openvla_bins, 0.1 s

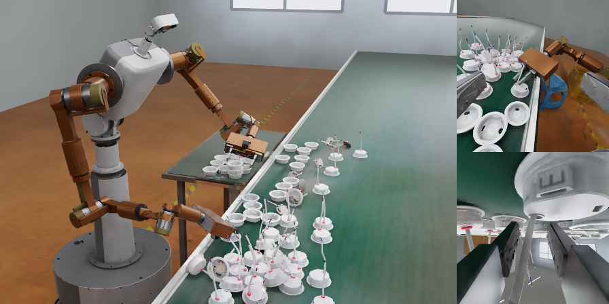R 19 270 1684, 72 34 60, -53 -29 80, 23. L 44 35 1823, -25 52 -82, -95 -27 12, 84. Camera 874, 0 -94 -34

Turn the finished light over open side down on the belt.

128 128 128 128 128 128 68 128 128 128 128 128 128 255
